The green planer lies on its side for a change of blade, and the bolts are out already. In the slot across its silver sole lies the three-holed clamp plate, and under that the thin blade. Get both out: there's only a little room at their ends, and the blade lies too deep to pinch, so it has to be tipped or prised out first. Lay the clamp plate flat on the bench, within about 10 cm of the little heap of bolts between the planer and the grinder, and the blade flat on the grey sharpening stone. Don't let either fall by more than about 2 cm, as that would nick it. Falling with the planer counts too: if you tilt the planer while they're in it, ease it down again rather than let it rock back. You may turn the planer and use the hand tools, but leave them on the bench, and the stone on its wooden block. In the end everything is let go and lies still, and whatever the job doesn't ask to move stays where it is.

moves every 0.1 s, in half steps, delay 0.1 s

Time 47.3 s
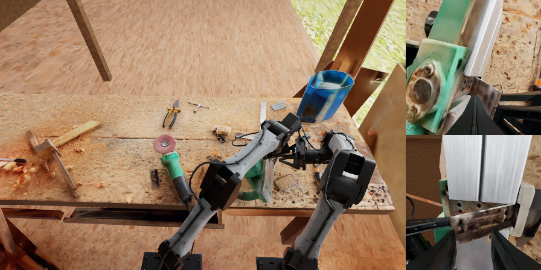C551 R574690373411538525536592486039 L569689374522592531596474508000

R502520499 L499496498
R502520499 L500492500
R502520499 L500490500
R502520499 L500490500
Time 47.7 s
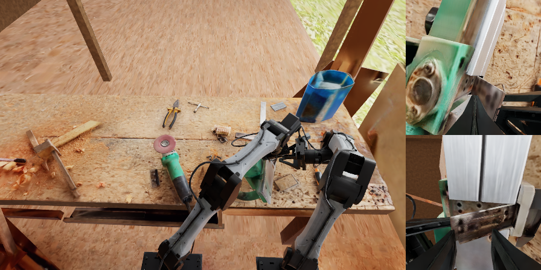C551 R574690373411538525536592486039 L569689374522593530596474508000

R502520499 L500490500
R502520499 L500490500
R503520501 L500492500
R503520501 L500490500
R502520499 L500492500
R503520501 L500492500
R502520499 L500492500
R502520499 L500494500
R502520499
R502520499
R502520499
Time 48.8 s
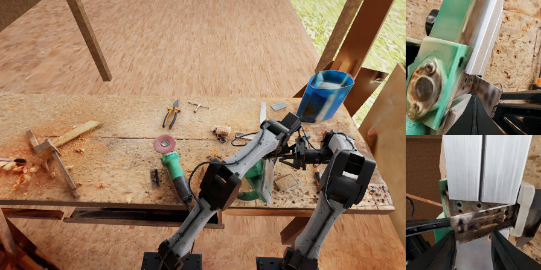C551 R574690373411538525536592486039 L569689374523592531596474508000

R502520499
R500518500
R498516501
R496514500
R494514501
R492510503
R489508502495502503500
R491504501495502503500
R491500501
R489494502
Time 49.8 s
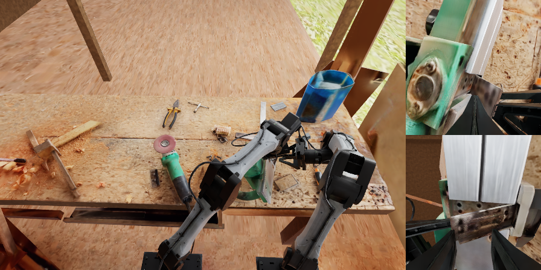C551 R574690373411538525535592485039 L569689374523592531596474508000

R489490502
R490488504
R490482504
R490484504
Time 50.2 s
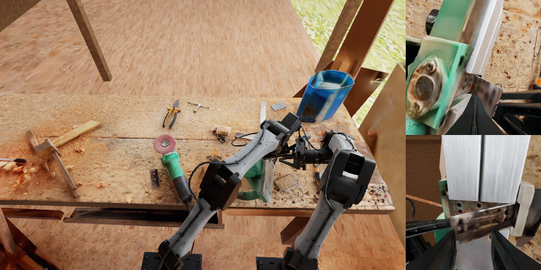C551 R574690373411539525536592484039 L569689374523592531596474508000

R489484505
R490484506
R490484506
R490484506
R490484506
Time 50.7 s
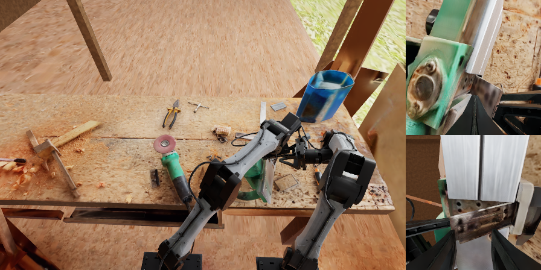C551 R574690373411539524536592483039 L569689374523592531596474508000

R490484506
R492486505
R496486505
R499486506
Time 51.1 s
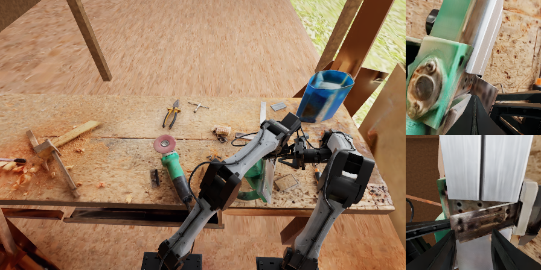C551 R573690373411540523536591482039 L569689374523592531596474508000

R500486504506502501500
R500486504506502501500
R500490504504502502500
R500494504
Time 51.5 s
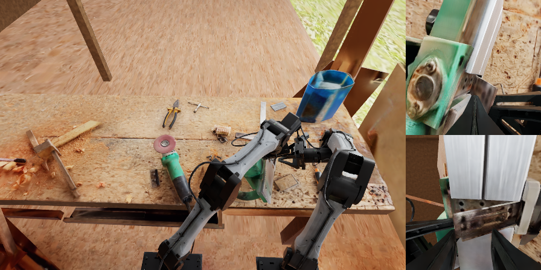C551 R573689373411540523537591483039 L569689374523592531596474508000

R500496504
R500496504
R500496504
hold
